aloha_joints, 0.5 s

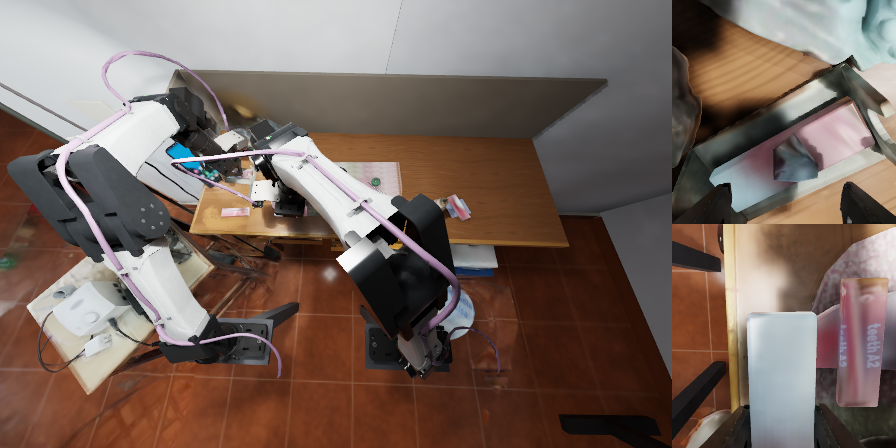R joints 39 127 108 -64 -12 -51, 331 86 98, -4 22 -97, 100 2 -4, 27. L joints 11 138 117 -62 5 44, 489 306 49, 13 -7 -99, -55 -83 -1, 48. Camera 136 -45 579, 31 1 -95, 3 -100 0
[0.187, 2.417, 2.034, -1.077, 0.091, 0.764, 0.54, 0.687, 2.213, 1.877, -1.123, -0.201, -0.889, 0.30]

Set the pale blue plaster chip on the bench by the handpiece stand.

[0.185, 2.450, 2.016, -1.055, 0.096, 0.770, 0.54, 0.691, 2.211, 1.892, -1.098, -0.196, -0.893, 0.26]
